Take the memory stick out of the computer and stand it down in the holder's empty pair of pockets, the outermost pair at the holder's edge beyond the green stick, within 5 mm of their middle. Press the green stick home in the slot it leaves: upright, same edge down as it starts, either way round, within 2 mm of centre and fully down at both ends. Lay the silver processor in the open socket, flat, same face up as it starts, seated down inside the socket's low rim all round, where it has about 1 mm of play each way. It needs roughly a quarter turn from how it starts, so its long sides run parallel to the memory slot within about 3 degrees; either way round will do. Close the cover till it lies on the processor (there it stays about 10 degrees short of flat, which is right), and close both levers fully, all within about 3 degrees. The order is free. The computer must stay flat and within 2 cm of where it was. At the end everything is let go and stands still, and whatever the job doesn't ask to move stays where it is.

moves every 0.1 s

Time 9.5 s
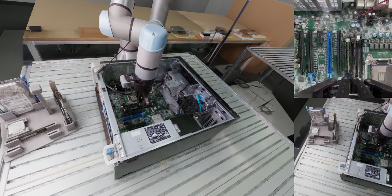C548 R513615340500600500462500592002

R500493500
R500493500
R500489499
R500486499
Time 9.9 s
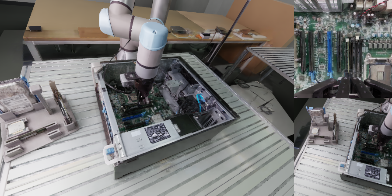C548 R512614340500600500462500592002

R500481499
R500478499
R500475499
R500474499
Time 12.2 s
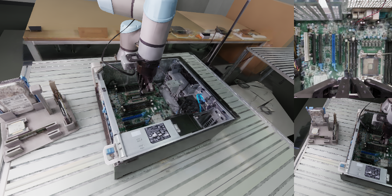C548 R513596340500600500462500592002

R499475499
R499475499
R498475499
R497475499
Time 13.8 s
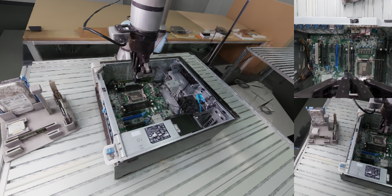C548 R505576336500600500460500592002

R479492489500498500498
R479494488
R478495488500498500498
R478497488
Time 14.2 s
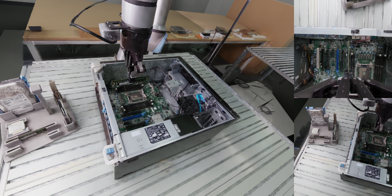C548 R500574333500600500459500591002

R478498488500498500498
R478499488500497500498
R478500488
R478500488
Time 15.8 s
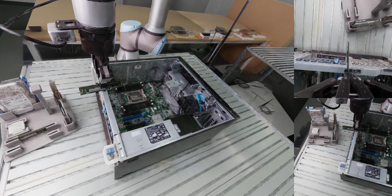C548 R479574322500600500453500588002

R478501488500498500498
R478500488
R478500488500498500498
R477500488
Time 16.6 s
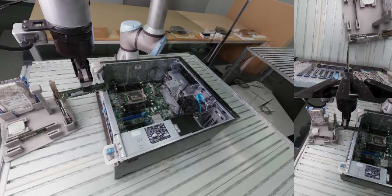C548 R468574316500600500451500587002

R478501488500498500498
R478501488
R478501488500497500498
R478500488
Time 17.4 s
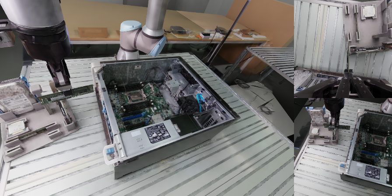C548 R458574311500600499448500585002

R478501488500498500498
R478501488
R478500488501498500498
R477500488
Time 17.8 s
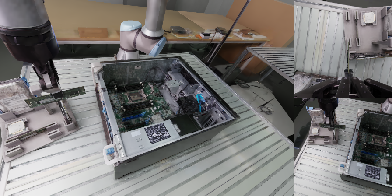C548 R453574308500600499447500585002

R477500488501497500498
R477501488
R478501489
R478501489
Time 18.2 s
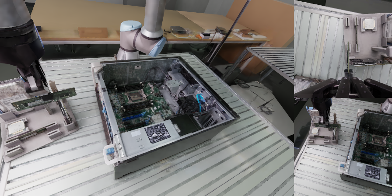C548 R447574305500600500445500583002

R478501489500498500498
R478501488
R477501488500498500498
R477501488
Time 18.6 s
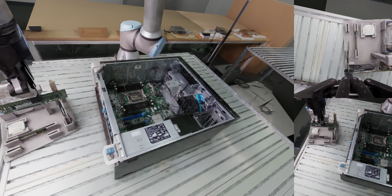C548 R442574302499600500444500583002

R477501488500498499498
R478501488
R478502488500498499498
R478503488
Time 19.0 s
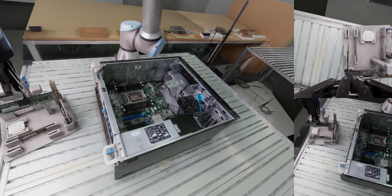C548 R437574300500600500443500582002

R479506489500498500498
R479508489
R484507492
R485509492500498500498
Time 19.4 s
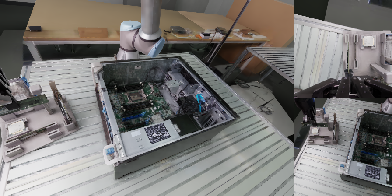C548 R432575297500600500442500581002

R487510493
R489510494
R490511495
R491512495
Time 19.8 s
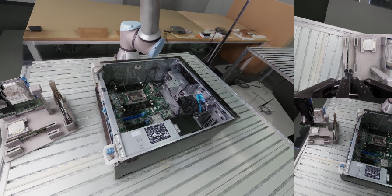C548 R430578296500600500441500581002

R492513496
R493511497
R494511497
R496511498
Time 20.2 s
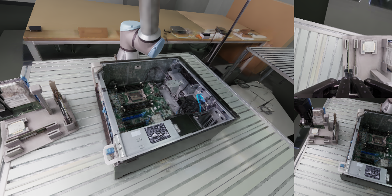C548 R428580295500600499441500580002

R496511499
R497511499
R497511500
R498510500
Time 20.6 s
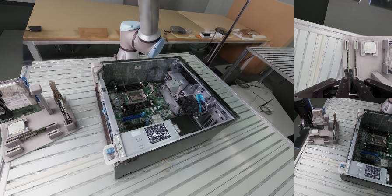C548 R427582294500600499441500580002

R499509500
R499509500
R499508500
R499508500
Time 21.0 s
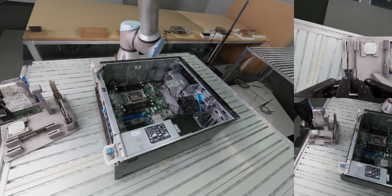C548 R427584294500600499441500580002

R499507500
R499507500501499500498
R500507501
R500507501
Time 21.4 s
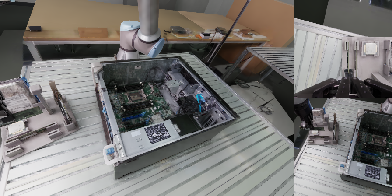C548 R427585294500600500440500580002

R500506501
R500506500
R500506500
R500506500
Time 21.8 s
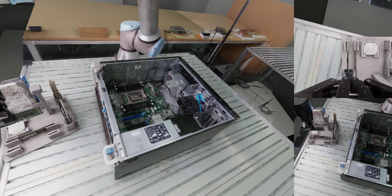C548 R427586294500600500440500580002

R500506500
R500506500
R501506500
R501505500
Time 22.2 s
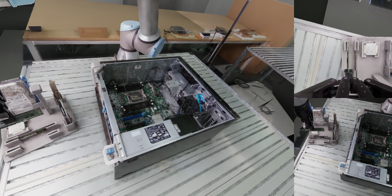C548 R427587294500600500440500580002

R501504500
R501503500
R500502500
R500502500
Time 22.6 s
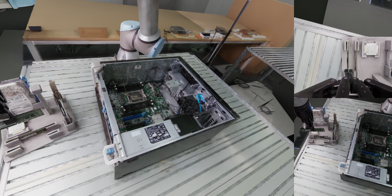C548 R427588294500600500440500580002

hold
hold
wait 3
R500505501
R500511501
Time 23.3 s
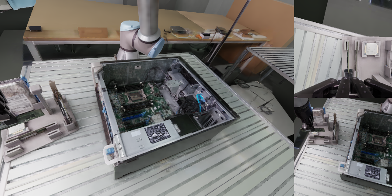C548 R427588294500600500440500580002

R500517502
R500521502
R500524502
R500525502
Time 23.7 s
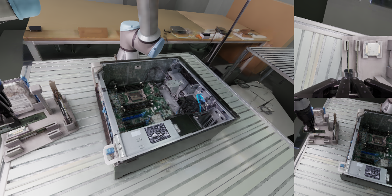C548 R427593295500600500440500580002

R500525502
R499524502
R499523502
R499522502
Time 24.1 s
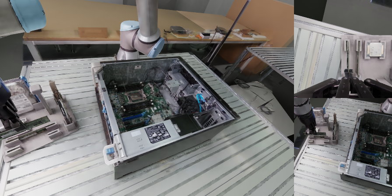C548 R427598295500600500440500580002

R499520502
R499519501
R499517501
R499516501
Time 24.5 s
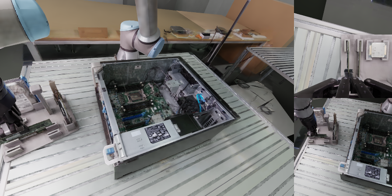C548 R427603295500600500440500580002

R499515501
R499513501
R499512501
R499511501
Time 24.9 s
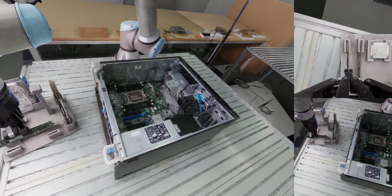C548 R427606295500600500440500580002

R499510501
R499509501
R499508500
R499507500
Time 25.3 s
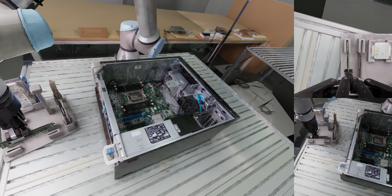C548 R427608295500600500440500580002

R499506500
R499506501
R499505501
R500505501
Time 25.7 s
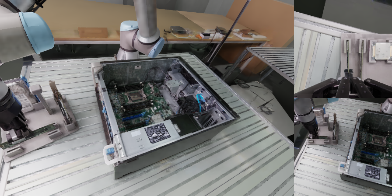C548 R427610295500600500440500580002

R499505501
R499505501
R499505501
R499504500
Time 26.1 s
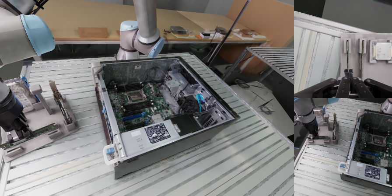C548 R427611295500600500440500580002

R499504500
R499504500
R499505501
R500505501
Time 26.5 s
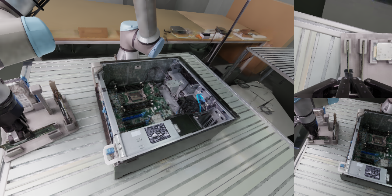C548 R427612295500600500440500580002

R500504501
R500502501
R499501500
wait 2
R499502500498501501498
R498503500497501503498
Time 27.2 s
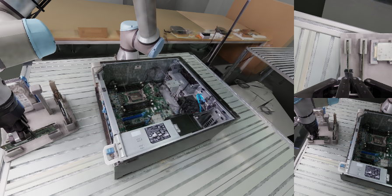C548 R427613295500600500440500580002

R499504501497501503498
R499504501497501503498
R500504500498500502498
R500504500
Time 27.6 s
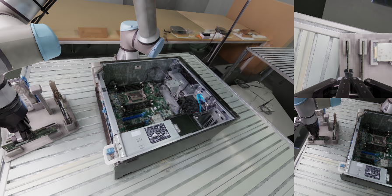C548 R427614296497600498441500580002

R501505500
R501506500
R501507500
R501508500
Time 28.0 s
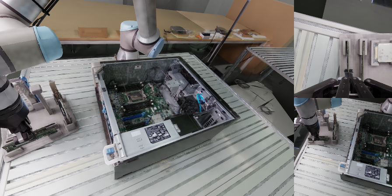C548 R427616296497600497440500580002

R501506500
R501506499
R501506499501500499498
R500506499
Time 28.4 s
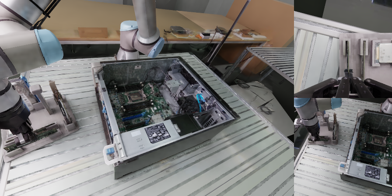C548 R427617296497600498440500580002

R500506499
R500505499
R500504499501500499498
R500503499
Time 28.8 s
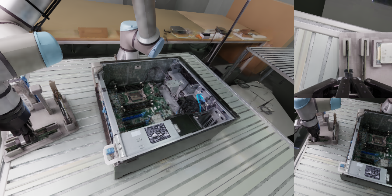C548 R427619296498600498441500580002

R500503499
R500503499
R500503499501500499498
R500504499
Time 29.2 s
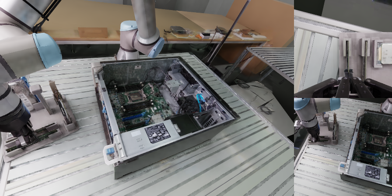C548 R426620295498600499441500580002

R500504500
R500504500
R500503500500500499498
R500503499
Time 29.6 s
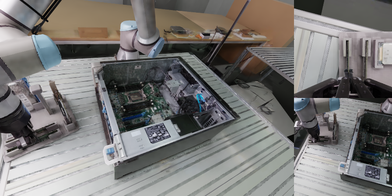C548 R427621296499600500441500580002

R500503499
R500502499
hold
hold
hold
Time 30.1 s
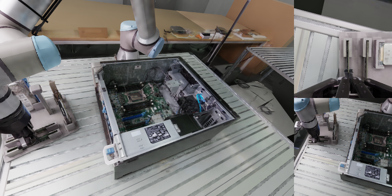C548 R427621295499600499441500580002

R500500500500500499514
R500500500500500499514
R500500500501500499514
R500500500501500499514
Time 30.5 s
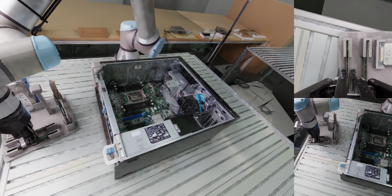C548 R427621295500600500441500580014

hold
hold
hold
hold
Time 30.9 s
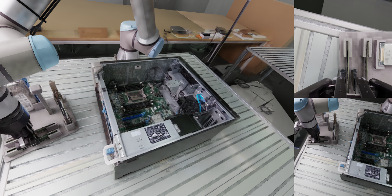C548 R426621295501600500441500580016

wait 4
R500494500
R500488500
R500482500
R497479503
R495478506
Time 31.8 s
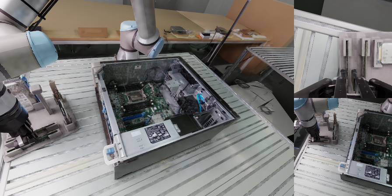C548 R426618296501600500441500580016

R493483508
R493488509
R493492509
R494496509
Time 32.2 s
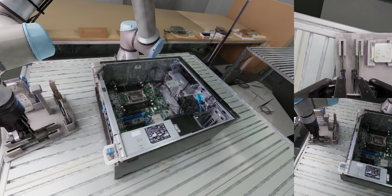C548 R425615297501600500441500580016

R494497508
R495498507
R495498507
R496498506
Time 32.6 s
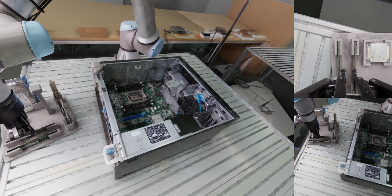C548 R423615299501600500441500580016

R496498506
R497498505
R497498504
R497498504
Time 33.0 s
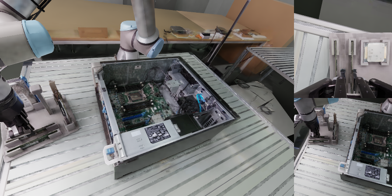C548 R423615300501600500441500580016

R497498504
R497498504
R498498503
R498499503
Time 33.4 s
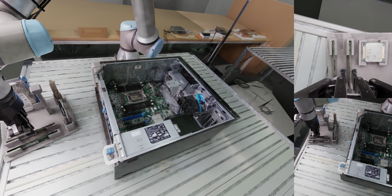C548 R422615301501600500441500580016

R498500503
R498500503
R498501503
R498501503
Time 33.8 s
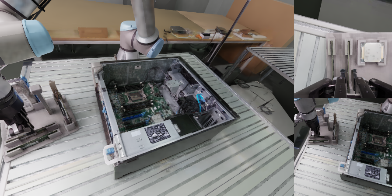C548 R422616302501600500441500580016

R498501502
R499500502
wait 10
R500503500
R500504500
R500506499
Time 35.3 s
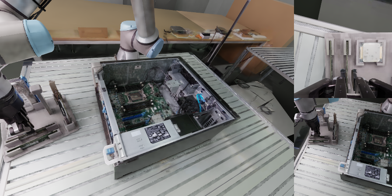C548 R421616302500600500441500580016

R500508500
R500509500
R500509500
R501508500
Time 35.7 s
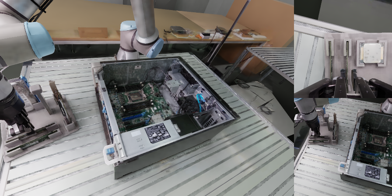C548 R421617302500600500441500580016

R501508500
R501507500
R501507500
R501507500
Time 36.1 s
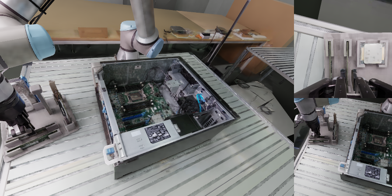C548 R421618302500600500441500580016

R501507500
R501507500
R501507500
R501507500
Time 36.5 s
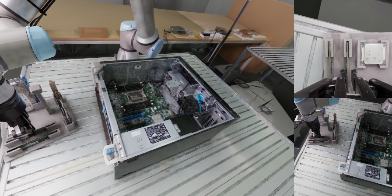C548 R421619302500600500441500580016

R501507500
R501507500
R501506500
R501505501500499500484
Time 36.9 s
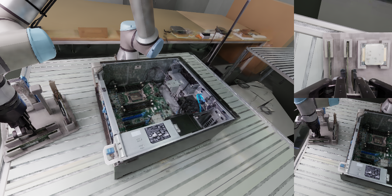C548 R421620302500600500441500580016

R501504501500499500484
R501503501500499500484
R501503500
R501502500
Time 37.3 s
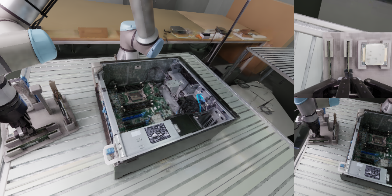C548 R421621302500600500440500580001

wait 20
R501499500
R501496500
R501493500
R501490500
R500487499
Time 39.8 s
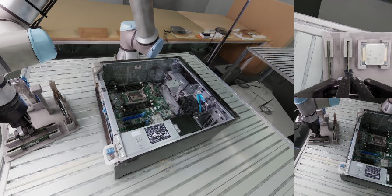C548 R421620303500600500440500580001

R499485498
R499484498
R499484498
R500483499
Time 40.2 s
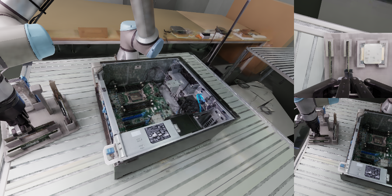C548 R421617302501600500440500580001

R500482499
R500479499
R499477499
R499475499
